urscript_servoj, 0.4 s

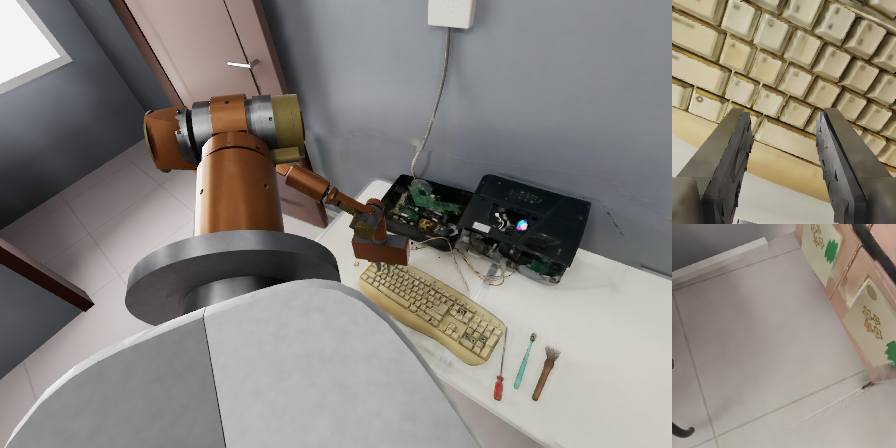R joints 116 -87 -68 -79 11 53 -8, 698 -444 173, 67 -1 -74, 0 -100 2, 84. L joints 86 52 -53 -97 -33 60 -95, 359 556 89, 1 -1 -100, 74 -68 2, 22. Base. Head 65 56. Camera 133 54 952, 15 65 -74, 89 -41 -18
servoj([2.0276, -1.5230, -1.1951, -1.3747, 0.1965, 0.9181, -0.1447]) # right
rq_move(1) # right
servoj([1.4984, 0.9115, -0.9276, -1.6984, -0.5756, 1.0507, -1.6650]) # left
rq_move(189) # left
set_base([0.000, 0.000, 0.0000])
set_head([1.1380, 0.9693])

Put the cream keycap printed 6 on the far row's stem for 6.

servoj([1.6589, 0.8266, -1.0110, -1.6148, -0.6576, 0.8606, -1.6089]) # left
set_head([1.1368, 0.9695])
